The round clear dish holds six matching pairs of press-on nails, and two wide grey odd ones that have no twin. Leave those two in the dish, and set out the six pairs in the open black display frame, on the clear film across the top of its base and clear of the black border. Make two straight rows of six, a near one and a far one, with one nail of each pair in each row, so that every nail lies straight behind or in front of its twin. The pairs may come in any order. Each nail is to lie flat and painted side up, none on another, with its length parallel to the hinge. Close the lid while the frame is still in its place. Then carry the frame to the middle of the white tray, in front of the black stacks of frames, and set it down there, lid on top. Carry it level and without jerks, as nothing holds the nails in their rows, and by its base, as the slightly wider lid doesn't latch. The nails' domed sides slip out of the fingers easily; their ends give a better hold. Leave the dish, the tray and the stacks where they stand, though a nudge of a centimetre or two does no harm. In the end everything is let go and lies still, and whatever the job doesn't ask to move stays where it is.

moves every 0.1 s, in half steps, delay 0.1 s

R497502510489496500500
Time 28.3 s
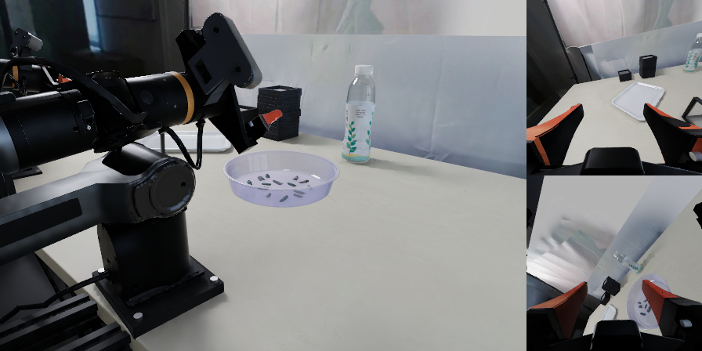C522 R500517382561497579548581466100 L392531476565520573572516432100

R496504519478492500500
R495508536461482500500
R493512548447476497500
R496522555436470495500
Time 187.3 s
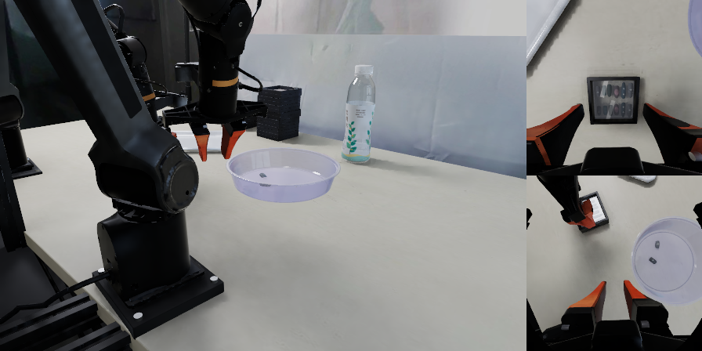C522 R480550401487594532592499540034 L443566436510599510571500429099

L501504508
L501504508
L500502506
L500502504
hold
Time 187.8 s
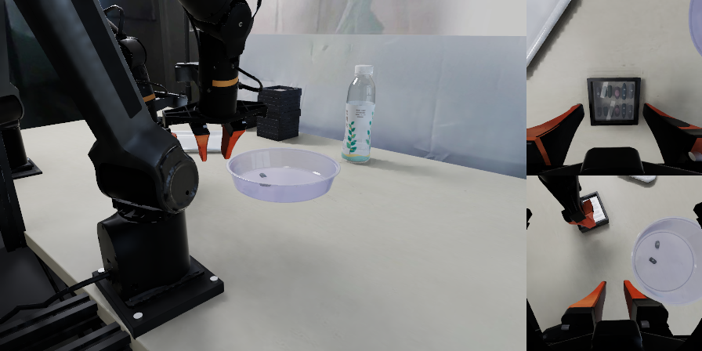C522 R480550401487594532592499540034 L443567437511599510570500429099

hold
hold
L503502501
L506502500
L508504499
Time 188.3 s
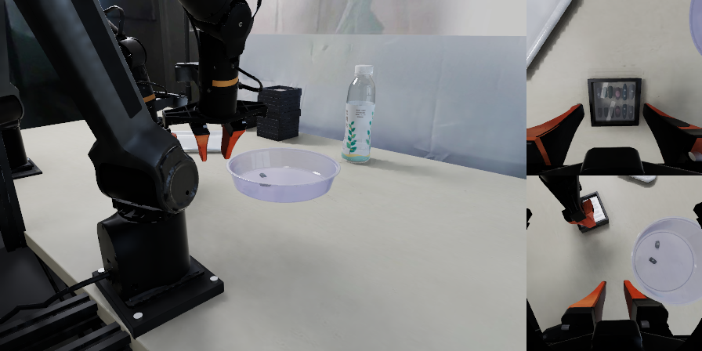C522 R480550401487594532592499540034 L443567437510599510570500429099

L509506496
L509512496
L510518498
L509520496
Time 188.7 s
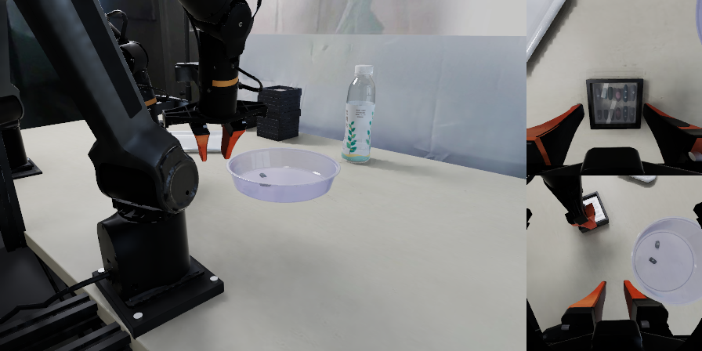C522 R480550401487594532592499540034 L443569437510599510570501428099

L506522498
L501518497
L499514498
L499508498
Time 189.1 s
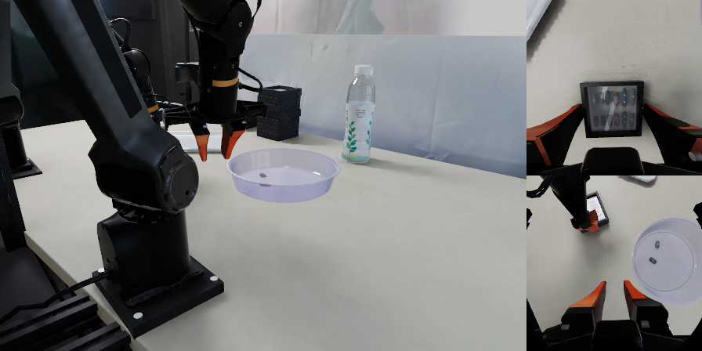C522 R480550401487594532592499540034 L444573437511599510569500428099

L499504498
hold
hold
hold
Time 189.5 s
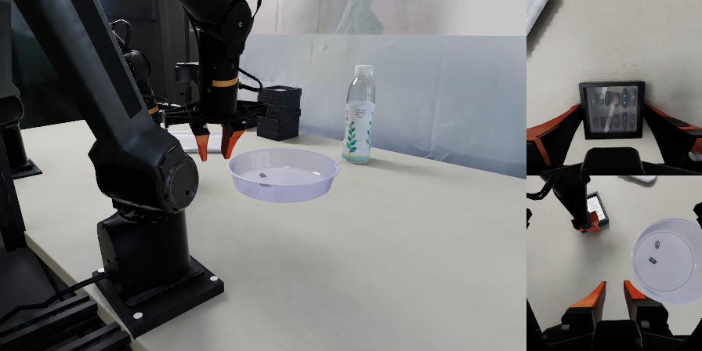C522 R480550401487594532592499540034 L444573437511599510569500428099

hold
hold
L500500500500498500483
L500500500500498500483
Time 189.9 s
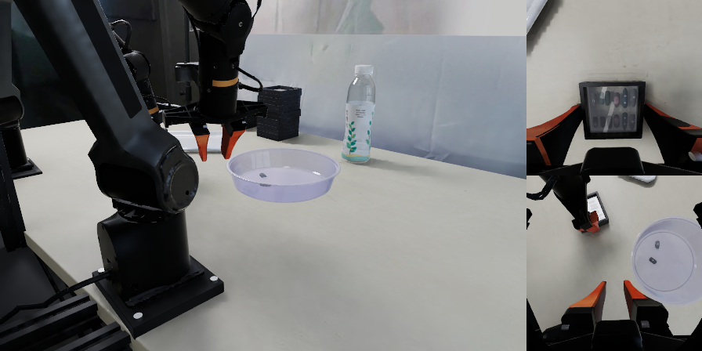C522 R480550401487594532592499540034 L444573437511599510570500429092

L500500500500498500490
hold
hold
hold
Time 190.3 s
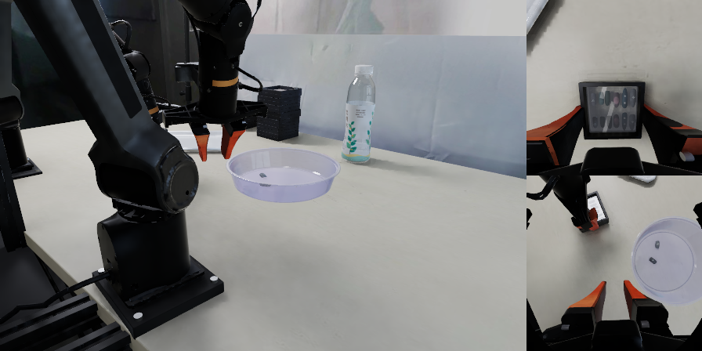C522 R480550401487594532592499540034 L444573437511599510571500429086

L500500500500500500506
hold
L500494500
L501488502
L500476506
L501462513
L504454533
L507452551
L509464578
L509476595
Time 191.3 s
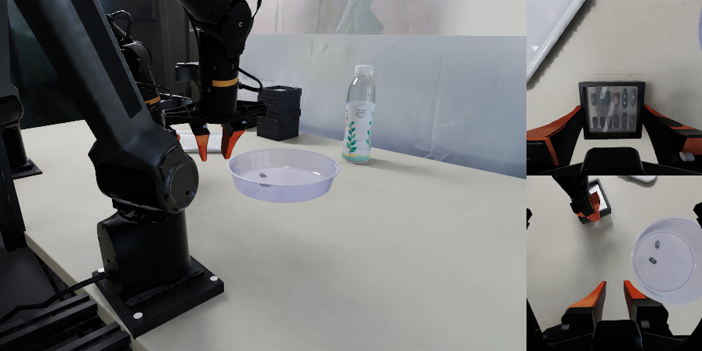C522 R480550401487594532592499540034 L445568445511599511571500430086

L511484605
L512486609
L512488609
L509492608
